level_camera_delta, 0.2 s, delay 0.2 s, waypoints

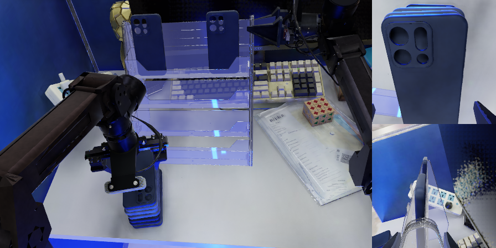R 94 465 693, -99 -4 15, 13 30 95, 41. L -190 625 440, 1 100 2, -100 2 -9, 87. Camera 766, -9 74 66, 99 12 0

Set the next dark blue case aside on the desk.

R501500499500501500485 L498502497497500501501
